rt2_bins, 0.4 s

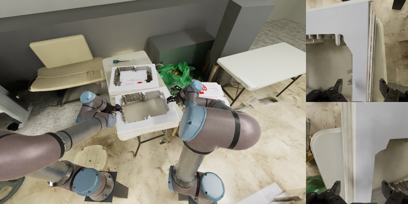R 580 -155 117, 25 41 -88, -23 90 36, 84. L 468 278 117, 25 -30 -92, -23 91 -36, 77. Camera -74 -39 958, 62 4 -79, 3 -100 -2

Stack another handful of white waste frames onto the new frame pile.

0 147 130 132 128 128 128 11 128 128 128 128 128 128 33
